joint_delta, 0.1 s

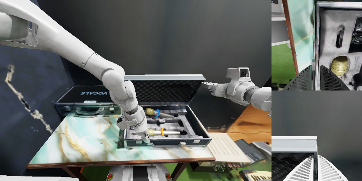R joints -97 -41 49 -147 81 -59 -25, 386 -382 320, 94 1 -34, 2 -100 1, 7. L joints -50 27 133 -130 82 -32 -2, 179 -38 85, 0 -35 -94, 100 2 0, 18. Base. Camera -113 26 597, 84 0 -55, 0 -100 0

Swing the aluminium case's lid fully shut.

R464531535470495492519498 L500501500500500500500517 B500500500
